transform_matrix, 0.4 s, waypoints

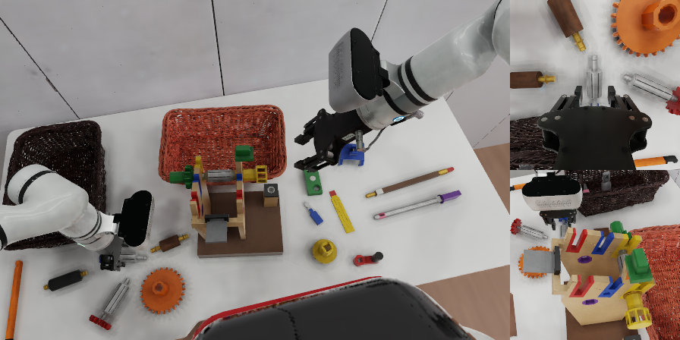R 373 -101 297, 15 51 -85, 96 -27 1, 41. L 342 279 54, 1 5 -100, -97 24 0, 36. Camera 112 38 792, 44 -10 -89, -21 -98 0
right matrix: 0.222 0.963 0.152 0.373 0.817 -0.269 0.510 -0.101 0.533 0.011 -0.846 0.297; gripper: 0.041
left matrix: -0.236 -0.972 0.011 0.342 -0.971 0.236 0.046 0.279 -0.048 0.000 -0.999 0.054; gripper: 0.036

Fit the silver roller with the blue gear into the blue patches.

right matrix: 0.222 0.963 0.151 0.373 0.817 -0.269 0.510 -0.101 0.532 0.010 -0.846 0.297; gripper: 0.040
left matrix: -0.236 -0.972 0.018 0.343 -0.971 0.236 0.046 0.278 -0.049 -0.007 -0.999 0.018
